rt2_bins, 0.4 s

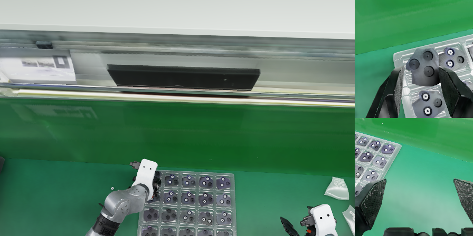R 229 -273 156, 72 35 -60, 38 -92 -8, 82. L 353 132 53, 62 -19 -76, -26 -96 2, 40. Camera 28 36 1013, 50 3 -87, 4 -100 -1

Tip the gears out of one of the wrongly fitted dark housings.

0 128 128 128 128 128 128 0 128 129 116 131 131 130 149
